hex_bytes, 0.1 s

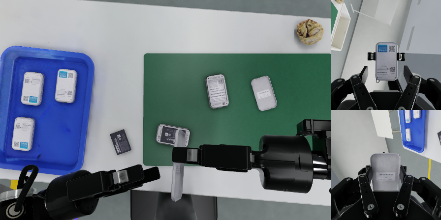R 23 341 -68, -96 28 1, 27 93 -26, 59. L -28 349 -96, 93 -17 32, -26 -93 26, 76. Camera 695, -1 100 1, 100 1 0

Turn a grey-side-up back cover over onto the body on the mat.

80080080080080080065C7E480085D800800800212
